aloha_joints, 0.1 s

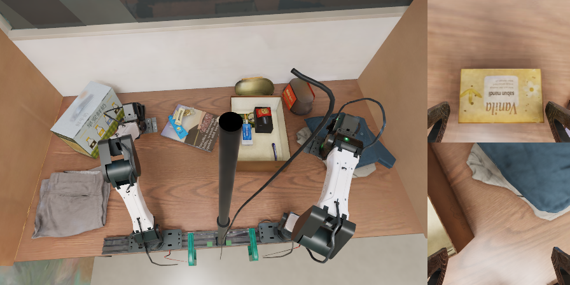R joints -29 73 67 -60 0 0, 249 -391 217, 35 -20 -91, -50 -87 0, 92. L joints 9 124 82 -14 4 5, 518 328 45, 55 3 -83, 6 -100 0, 91. Camera -104 18 1007, 47 -2 -88, -6 -100 -2
[0.162, 2.172, 1.429, -0.245, 0.063, 0.081, 0.97, -0.504, 1.272, 1.167, -1.053, -0.008, 0.000, 0.98]

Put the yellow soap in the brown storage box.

[0.154, 2.243, 1.492, -0.255, 0.050, 0.070, 0.98, -0.504, 1.272, 1.167, -1.053, -0.008, 0.000, 0.99]
